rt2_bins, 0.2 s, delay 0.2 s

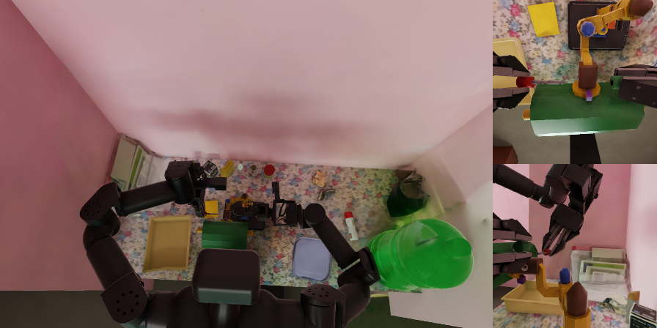R 348 1 276, -1 100 -6, 4 -6 -100, 17. L 341 150 259, -48 -15 -86, -87 2 48, 16. Camera 65 -43 1399, 40 2 -92, 6 -100 1

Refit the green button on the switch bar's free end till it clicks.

0 129 129 123 128 129 128 255 128 126 126 130 129 128 255
